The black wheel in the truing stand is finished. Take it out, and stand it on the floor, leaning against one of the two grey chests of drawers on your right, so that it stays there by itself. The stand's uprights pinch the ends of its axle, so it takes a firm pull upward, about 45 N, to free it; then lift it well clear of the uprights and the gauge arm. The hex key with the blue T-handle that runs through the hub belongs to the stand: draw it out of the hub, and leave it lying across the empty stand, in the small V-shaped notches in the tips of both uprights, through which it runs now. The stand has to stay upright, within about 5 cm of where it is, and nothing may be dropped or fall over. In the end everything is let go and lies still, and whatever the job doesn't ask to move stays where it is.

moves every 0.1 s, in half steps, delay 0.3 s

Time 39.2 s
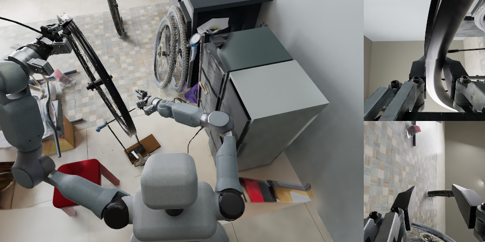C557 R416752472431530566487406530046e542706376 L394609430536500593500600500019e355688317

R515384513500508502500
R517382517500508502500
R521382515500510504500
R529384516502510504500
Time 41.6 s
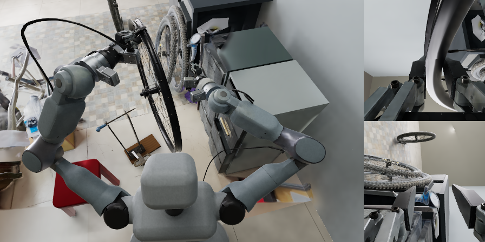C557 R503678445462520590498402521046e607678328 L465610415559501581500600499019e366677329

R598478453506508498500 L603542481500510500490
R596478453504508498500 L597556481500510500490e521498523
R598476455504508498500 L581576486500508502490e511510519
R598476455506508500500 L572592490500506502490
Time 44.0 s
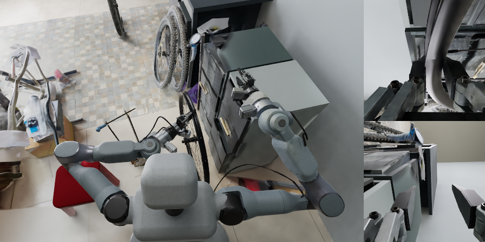C557 R554666422476514596498401514046e624707295 L509724406570500571500600500019e366715342

L502550498
L502536498
L504524498
L504522498e507488510
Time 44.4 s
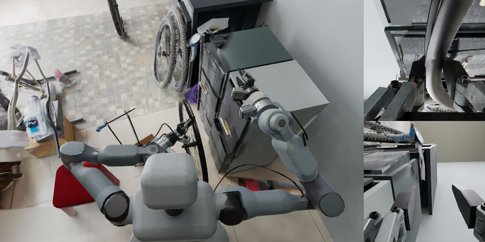C557 R554666422476514596498401514046e624707295 L509737406570501572500600499019e367719343

L504516496e507480510
L504512496
L504504498
hold
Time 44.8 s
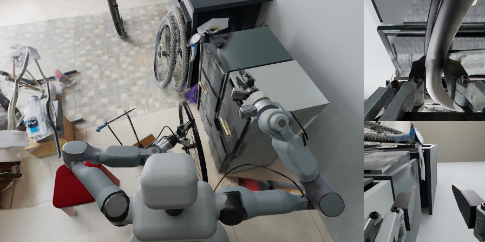C557 R554666422476514596498401514046e624707295 L509742406570501572500600499019e368720344

hold
hold
hold
hold
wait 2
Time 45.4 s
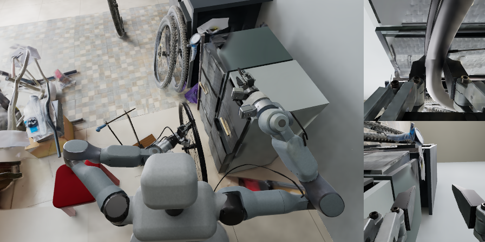C557 R554666422476514596498401514046e624707295 L509743406570500572500600499019e369719345

L508500502498502502490
L516500503
L526502507498502504490
L535502510498500506490e534476534
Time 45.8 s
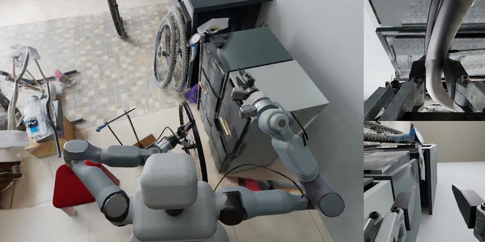C557 R554666422476514596498401514046e624707295 L510743406570500571500600500019e369718345

L547502514497500510490e546468544
L555504513497502512490
L555506517497502510490
L553506519497502510490
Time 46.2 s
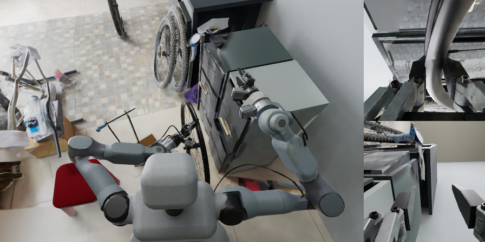C557 R554666422476514596498401514046e624707295 L516744407571504571496600498019e375716350

L555508519497500512490
L555508519497498512490e620340542
L555510517499496512490e626342533
L553512519503498516490e609392520
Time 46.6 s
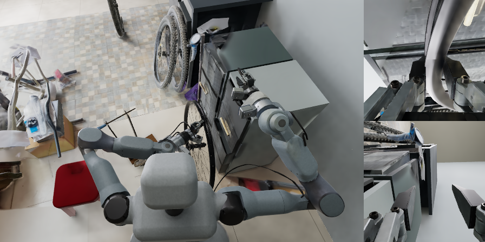C557 R554666422476514596498401514046e624707295 L529745410572512569488599496019e390706360

L549514525501498516490
L548514528499498512490
L548516528499498512490
L548516528497496512490
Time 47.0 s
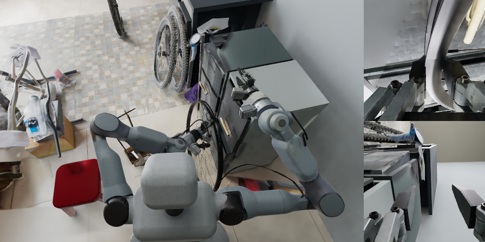C557 R554666422476514596498401514046e624707295 L541747411571518569480598494019e409688365

L539516526497496510490
L531514522498498508490
L521510519498498506490
L515508517498496506490
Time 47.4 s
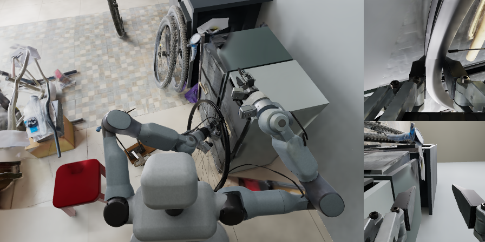C557 R554666422476514596498401514046e624707295 L551749414569524568473596493019e420685367

L505506516
L497502512
L493502510
L493502510
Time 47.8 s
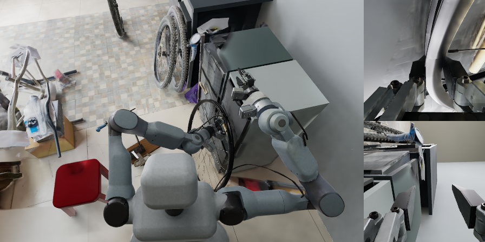C557 R554666422476514596498401514046e624707295 L557751416568527568469595493019e427684367

L493502510
L493502510
L494502508
L494500504
L496500504
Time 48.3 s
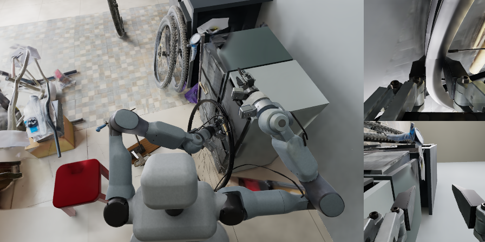C557 R554666422476514596498401514046e624707295 L557751416568527568469595492019e427684367

hold
hold
hold
L500500500500500500528
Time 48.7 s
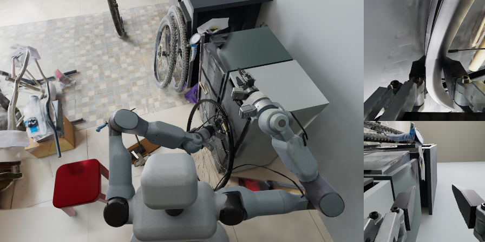C557 R554666422476514596498401514046e624707295 L556752417567528569469595492019e427684367

L500500500500500500528
L500502498500500500523
L498512494498500500507
L500512494
L500510496
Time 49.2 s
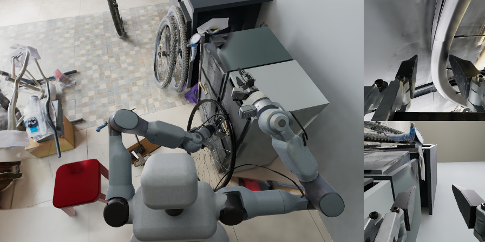C557 R554666422476514596498401514046e624707295 L556750418567526569470595493044e427683367

L498506498
L489500489
L481496481
L470486468500502500500
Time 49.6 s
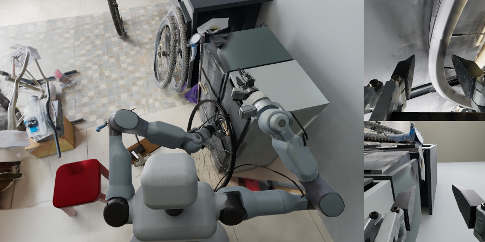C557 R554666422476514596498401514046e624707295 L556751417567527569470595493045e426683367

L460482458500504500500
L447478443498508500500
L438476433496512500500
L445478437498512500500
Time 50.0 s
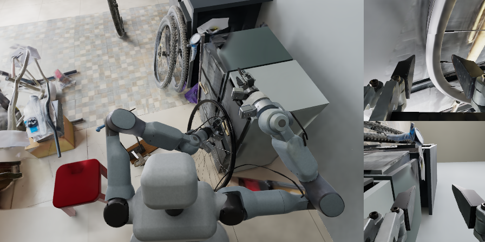C557 R554666422476514596498401514046e624707295 L550749412568527568470595492045e421679364

L453482444498510500500e452456462
L466488458498508500500e472458465
L472488471
L485496485
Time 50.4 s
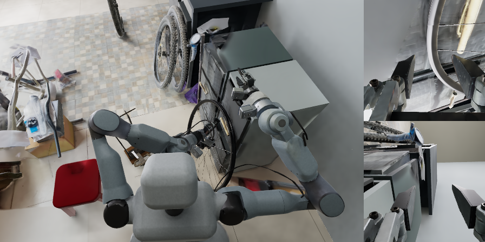C557 R554666422476514596498401514046e624707295 L539745400573528562470595492045e410672359

L496498494
hold
hold
hold
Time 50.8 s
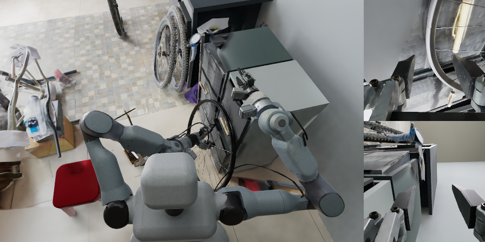C557 R554666422476514596498401514046e624707295 L536743396574529561469595493045e407668355

hold
hold
hold
hold
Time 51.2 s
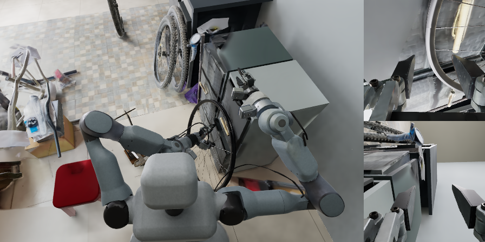C557 R554666422476514596498401514046e624707295 L536743396574529561469595493045e407668355

hold
hold
hold
hold
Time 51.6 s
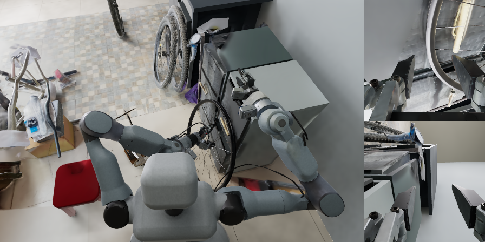C557 R554666422476514596498401514046e624707295 L536743396574529561469595493045e407668355

hold
hold
hold
hold
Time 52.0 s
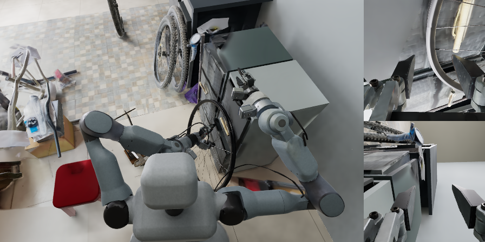C557 R554666422476514596498401514046e624707295 L536743396574529561469595493045e407668355

done
